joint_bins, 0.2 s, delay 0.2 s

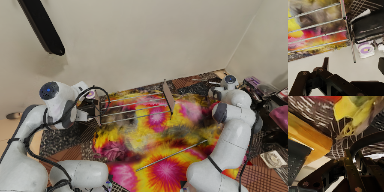R joints -24 56 1 -74 -18 162 23, 805 -646 86, 47 -30 -83, 53 85 -1, 14. L joints 2 -62 8 -160 5 127 5, 353 364 391, 48 1 -88, 0 100 1, 88. Camera -117 6 1064, 63 4 -77, 7 -100 0

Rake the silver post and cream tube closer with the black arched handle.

128 133 129 136 129 125 126 1 128 128 128 128 128 128 128 254
